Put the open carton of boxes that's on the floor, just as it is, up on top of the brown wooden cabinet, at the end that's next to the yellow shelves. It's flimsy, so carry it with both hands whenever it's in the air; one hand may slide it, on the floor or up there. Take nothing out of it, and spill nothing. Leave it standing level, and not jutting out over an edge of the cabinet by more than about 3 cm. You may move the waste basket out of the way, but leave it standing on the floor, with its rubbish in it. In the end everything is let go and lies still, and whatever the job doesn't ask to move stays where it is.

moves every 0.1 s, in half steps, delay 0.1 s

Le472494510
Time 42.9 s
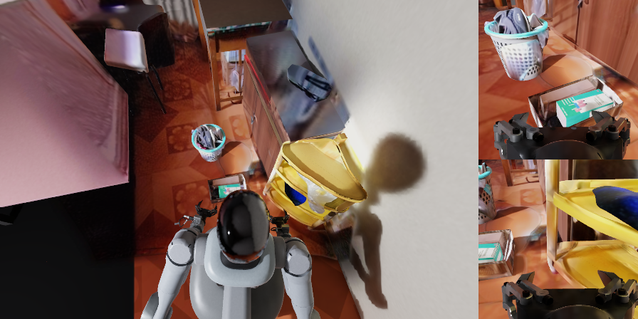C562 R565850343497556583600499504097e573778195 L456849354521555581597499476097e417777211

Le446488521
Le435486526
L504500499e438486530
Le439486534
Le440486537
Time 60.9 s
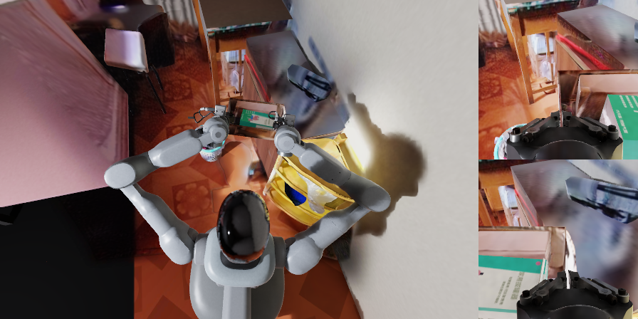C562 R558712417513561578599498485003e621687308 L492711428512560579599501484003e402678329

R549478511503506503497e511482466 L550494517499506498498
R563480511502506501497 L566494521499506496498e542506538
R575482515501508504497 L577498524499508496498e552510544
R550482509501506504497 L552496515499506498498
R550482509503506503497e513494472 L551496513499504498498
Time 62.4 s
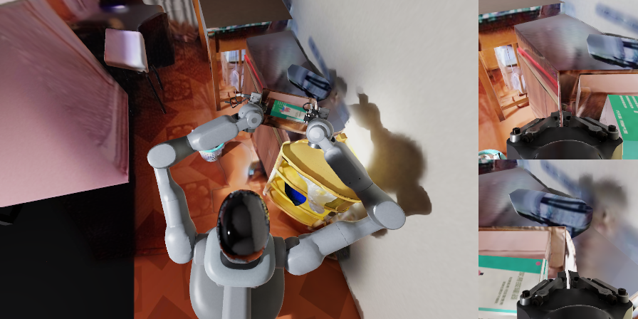C562 R596710423523559577596497473003e629689294 L532709442522559578596500473003e433679345

R549490505501506504497 L551504511499506496498
R543496505501504504497 L544508509
R546500508 L549510511499504498498
R549504505501506504497e507502481 L553514510499506498498
R536500502501504504497e502494485 L537512506
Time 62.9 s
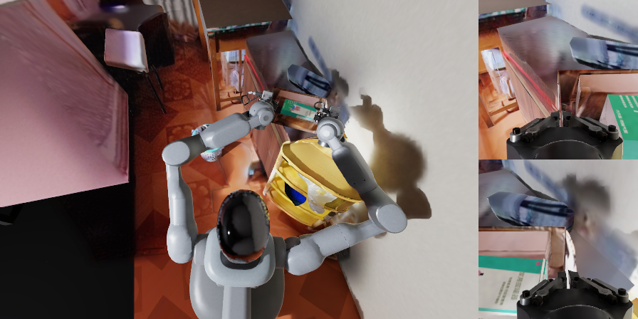C562 R607712425525559577595498470003e631692292 L543711446525558577595500469003e443681348

R527502501 L528514503
R523506502502504501497 L523518502
R519508501 L521520500
R515506500 L516518500
R515500500e501492487 L514512498499504498498
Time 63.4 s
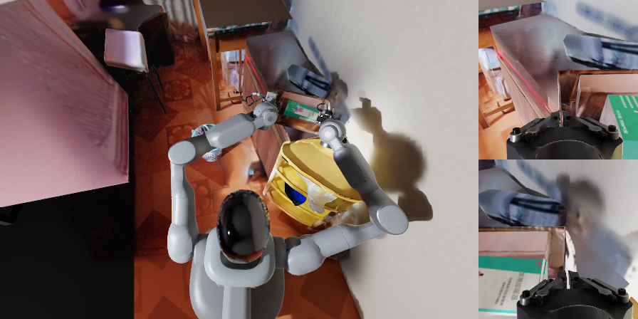C562 R611715425527558577595497469003e632691290 L547714447525558577595500469003e447683350

R510502499e500488485 L512512497
R508502500 L509512495
R508506500501502504497 L509514495
R508508500 L509514495
R508506498 L509512495
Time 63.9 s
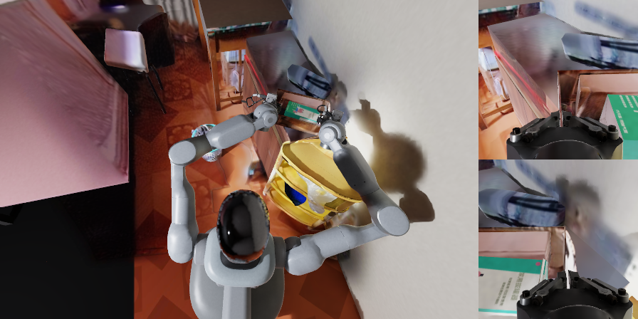C562 R611716426527558577595498468003e632690288 L548716447526557578595500468003e447684350

R508504498e502498491 L509512495
R508504498 L509510493
R508504498 L509510493
R506504498 L507508494
R506504498 L507508496
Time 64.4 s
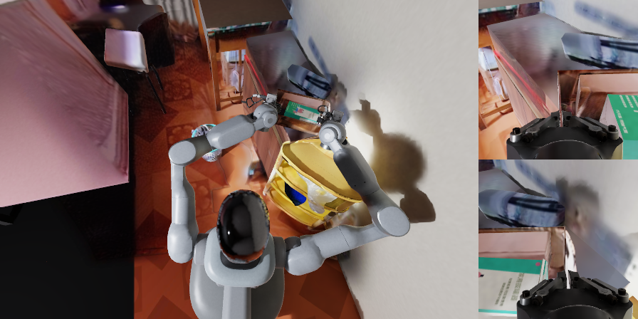C562 R611716426526558577595499468004e632690288 L548716447526557577595499468003e447684350

R506504498 L507508496
R506504498 L505506496
R504504499 L505506496
R504504499 L505504496
R502504499 L503504497
L503504497
L503502497
L503502497
L503502497
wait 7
R502506499 L501504498
R502508499 L501506498
R500508500 L501506498501500502519
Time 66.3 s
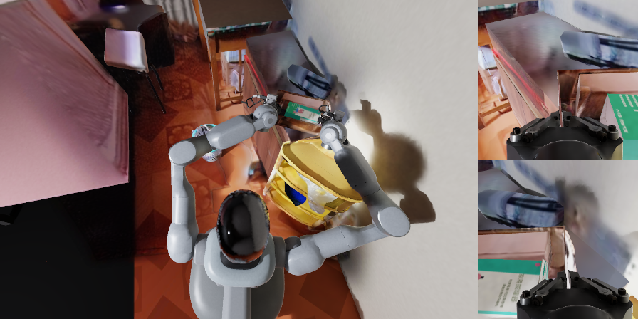C562 R612716425526558577595500468004e632690288 L548717447527558577595499468003e447684350

R500508500 L502504499501500502519
R500508500 L500500500501500502515
R500508500 L490494507
R500508500 L488492508
R500508500 L488492510
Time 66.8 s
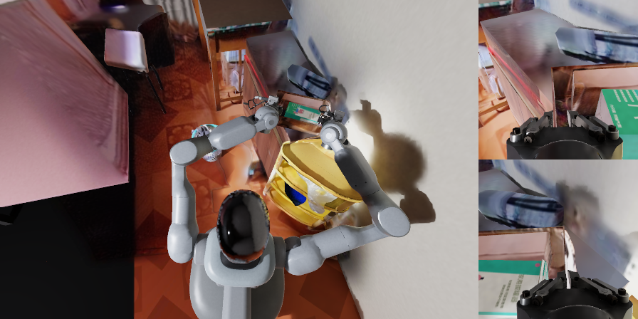C562 R612716425526558577595500468004e632690288 L550719446528559576594499466021e447684350

R500508500 L488492508
R500508500 L485470498
R500508500 L486448485
R501508498499504498497 L486434473501500498540
R504506493499510498497e489476499 L483434467502500499540
R504506493499510498497e485472500 L482444474500500500529
